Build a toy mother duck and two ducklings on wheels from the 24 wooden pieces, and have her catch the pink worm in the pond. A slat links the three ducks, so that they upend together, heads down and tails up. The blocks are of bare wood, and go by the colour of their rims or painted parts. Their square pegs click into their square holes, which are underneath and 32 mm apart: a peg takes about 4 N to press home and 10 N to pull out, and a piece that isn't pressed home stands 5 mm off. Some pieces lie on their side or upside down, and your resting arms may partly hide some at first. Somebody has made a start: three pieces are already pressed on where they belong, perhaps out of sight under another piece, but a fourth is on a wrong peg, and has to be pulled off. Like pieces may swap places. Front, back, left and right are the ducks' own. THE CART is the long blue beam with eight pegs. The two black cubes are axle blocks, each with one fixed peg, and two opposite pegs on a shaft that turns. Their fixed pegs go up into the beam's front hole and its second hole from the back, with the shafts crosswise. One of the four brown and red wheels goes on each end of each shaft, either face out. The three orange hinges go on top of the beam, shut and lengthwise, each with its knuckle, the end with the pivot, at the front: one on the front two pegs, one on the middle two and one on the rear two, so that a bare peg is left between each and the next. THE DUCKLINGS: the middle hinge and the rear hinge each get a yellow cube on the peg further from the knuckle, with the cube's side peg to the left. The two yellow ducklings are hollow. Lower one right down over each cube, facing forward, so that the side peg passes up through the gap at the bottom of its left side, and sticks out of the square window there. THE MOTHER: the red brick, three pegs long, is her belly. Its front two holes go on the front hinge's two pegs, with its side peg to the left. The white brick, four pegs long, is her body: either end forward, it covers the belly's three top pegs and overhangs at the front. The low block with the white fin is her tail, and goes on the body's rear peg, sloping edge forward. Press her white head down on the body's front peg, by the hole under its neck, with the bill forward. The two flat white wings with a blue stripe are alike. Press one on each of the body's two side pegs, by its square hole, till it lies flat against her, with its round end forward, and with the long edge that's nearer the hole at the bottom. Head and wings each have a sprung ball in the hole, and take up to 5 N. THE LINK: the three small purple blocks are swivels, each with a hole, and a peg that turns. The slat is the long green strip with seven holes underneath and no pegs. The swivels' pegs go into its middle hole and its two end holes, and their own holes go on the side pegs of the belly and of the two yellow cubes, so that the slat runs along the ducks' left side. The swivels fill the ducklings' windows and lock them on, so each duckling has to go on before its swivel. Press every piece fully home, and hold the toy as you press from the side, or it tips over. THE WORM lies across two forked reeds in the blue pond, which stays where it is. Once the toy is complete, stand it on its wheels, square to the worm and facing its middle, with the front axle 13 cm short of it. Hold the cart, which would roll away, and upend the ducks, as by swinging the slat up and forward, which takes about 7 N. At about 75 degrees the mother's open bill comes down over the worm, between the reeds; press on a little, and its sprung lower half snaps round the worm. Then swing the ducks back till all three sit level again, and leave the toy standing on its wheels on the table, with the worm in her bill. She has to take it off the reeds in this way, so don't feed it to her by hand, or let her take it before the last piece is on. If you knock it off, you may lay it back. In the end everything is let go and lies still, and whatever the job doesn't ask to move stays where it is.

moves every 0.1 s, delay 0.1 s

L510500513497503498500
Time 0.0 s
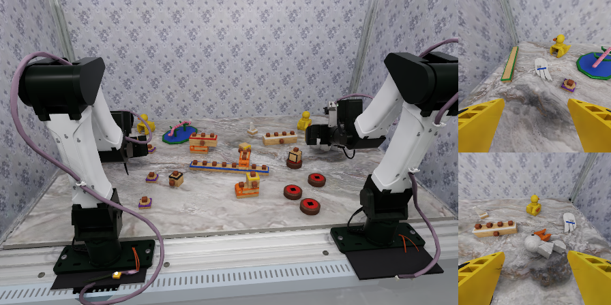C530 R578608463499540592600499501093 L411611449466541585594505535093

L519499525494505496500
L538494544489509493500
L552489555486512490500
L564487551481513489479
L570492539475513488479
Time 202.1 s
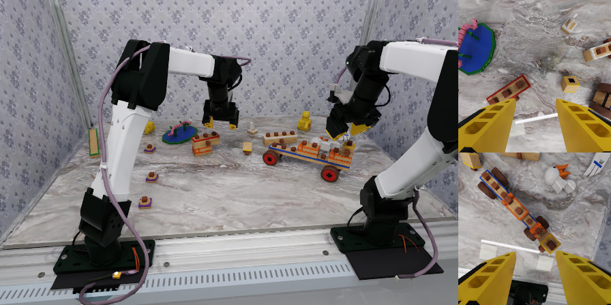C530 R577591425493594535596497528058 L494605468506590544599500487058

R493499506502500504500 L550519503506500498500
R495500504 L543518503506500499500
R497501502 L529517508505499499500
L520518513504498499500
L510513513504497500500
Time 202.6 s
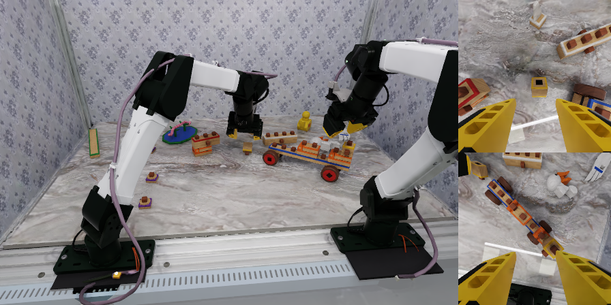C530 R575590427489592537596500528058 L512613466510588546598499482058

R501502499 L505508511503498500500
R501502499 L502503509503498500500
L502501508503498500500
L502501507503498500500
L502501507503498500500
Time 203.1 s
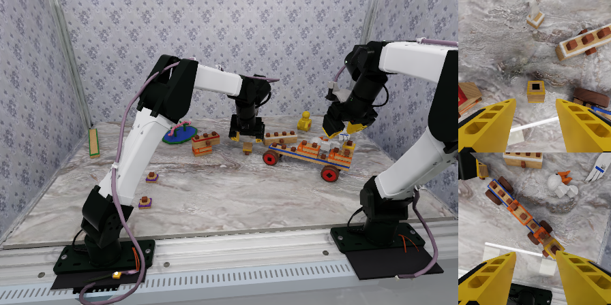C530 R575591427489592537596500528058 L514615467510588547598499482058

L501502506
L501502504
L500502502
hold
hold
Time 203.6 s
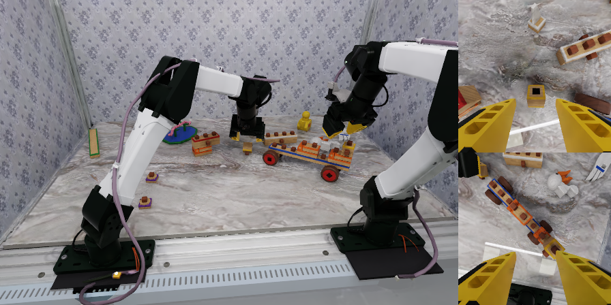C530 R575591427489592537596500528058 L514616469509586549599499484058

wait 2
L501506503
L501512506
L502518509
L502521510
L502517509
L501511509
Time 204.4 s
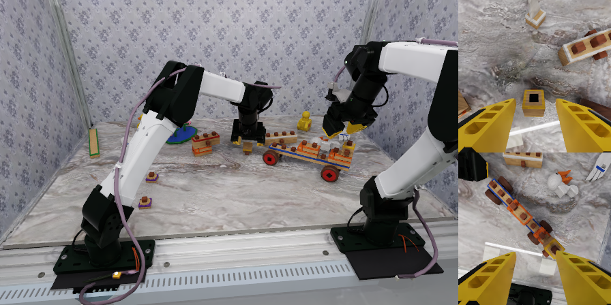C530 R575591427489592537596500528058 L515621470508587549599500484058

L499503507
L499499506
L497498505
L497499504
L496500503
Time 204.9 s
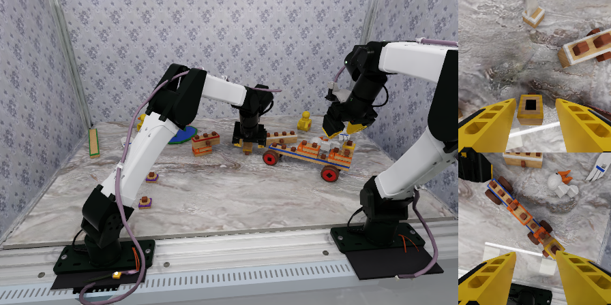C530 R575591427489592537596500528058 L516623471509586550599499484058

L496501503
L497500503
L498500501
L500501500
L502501499
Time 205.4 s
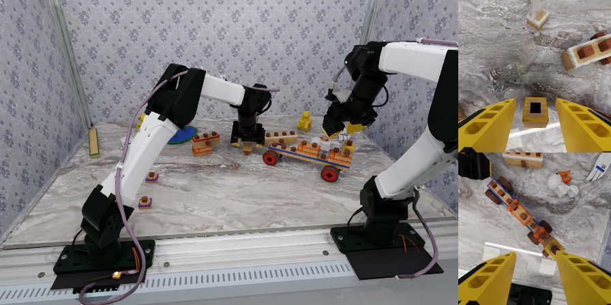C530 R575591427489592537596500528058 L515623473508586550599499485058

L502501498
L502501499
L502501499
hold
hold
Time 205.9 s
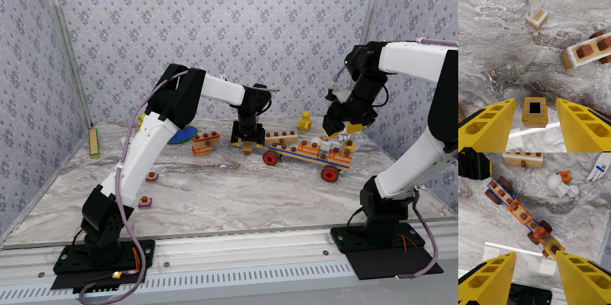C530 R575591427489592537596500528058 L515623473509586550599499484058

hold
L500500499500500500460
L500500499500500500460
L500500499500500500462
L500500499500500500471
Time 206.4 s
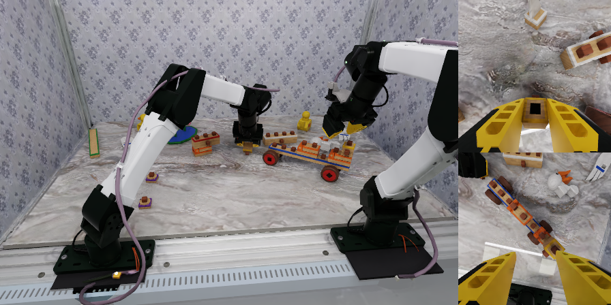C530 R575591427489592537596500528058 L515623473509586550599499484031

L500500499500500500471
L500500499500500500471
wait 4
R484498508503493501500 L499486498498500499490
R468496516506487503500 L498473496497499498490
R442491524511477505500 L491469484486494492490
R424485531516471509500 L483469473476489485490
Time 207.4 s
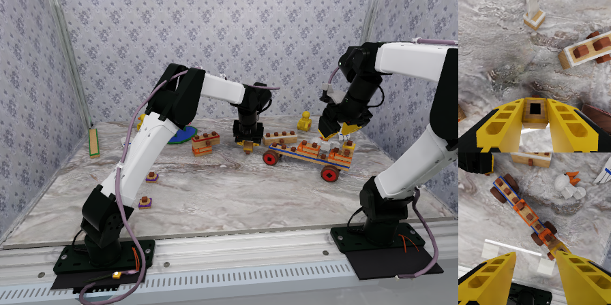C530 R570592427486593535593500536058 L516621472510587548599498483031

R410479529519468513500 L474473461466483481490
R404473526520467516500 L470471453461479479490
R401467516520468518500 L476463448460476477490
R398463509520468520500 L483458444460476476490
R404463501519471520500 L488456442459475477490
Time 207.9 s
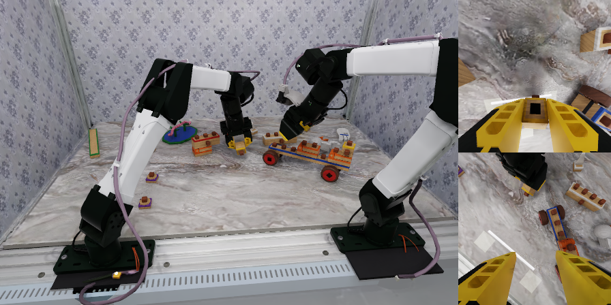C530 R538593430463587534570502572058 L507619462522596515597476509031

R411464496517473520500 L489459441457474478490
R428471500513480518500 L488465441455473480490
R440477505511486516500 L488467441453473481490
R459478510509492513500 L490466445453473482490
R471476510508495512500 L492462448453473482490
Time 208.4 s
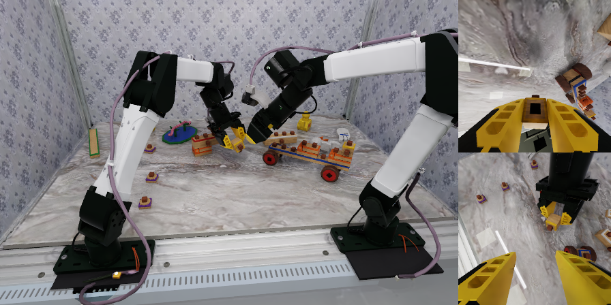C530 R514592427445578528547502588058 L503612448546587483580467551031

R479474509507497511500 L494459454456474483490
R482474508507497510500 L496457459458476484490
R483476506506497509500 L497457467463479486490
R483477506506497509500 L498458471467482487490
R485479505505497508500 L497460474470484489490
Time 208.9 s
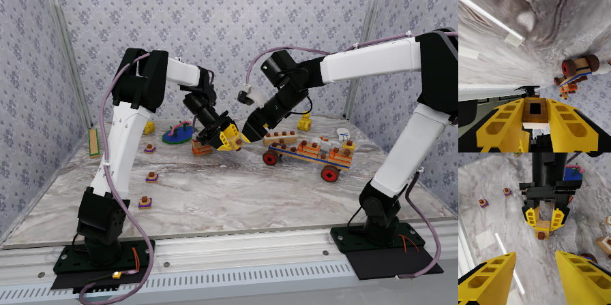C530 R511590428441575529546501589058 L501606438567566466557484581031

R489484504504498506500 L496461476472486491490
R495491502502499503500 L497466480479490493490
R498497500 L497470482484493495490
L497474483487495497490
L497475484489496498490
